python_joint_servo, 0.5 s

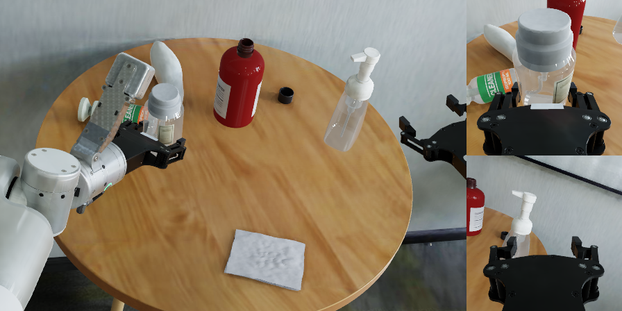R joints 13 32 -27 -81 15 -5 -5, 594 -229 152, 96 26 -10, 27 -91 31, 70. L joints -30 24 31 -57 -24 6 -24, 624 150 72, 74 -51 -43, -57 -82 0, 55. Camera -2 202 717, 67 -18 -73, -11 -98 13
right.servo_j([0.233, 0.562, -0.479, -1.419, 0.266, -0.094, -0.085])
right.gripper.move(0.070)
left.servo_j([-0.516, 0.419, 0.548, -0.996, -0.411, 0.102, -0.410])
left.gripper.move(0.055)

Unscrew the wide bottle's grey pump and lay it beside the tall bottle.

right.servo_j([0.226, 0.358, -0.551, -1.555, 0.223, 0.176, -0.324])
left.servo_j([-0.600, 0.302, 0.627, -0.879, -0.359, 0.064, -0.457])
left.gripper.move(0.014)
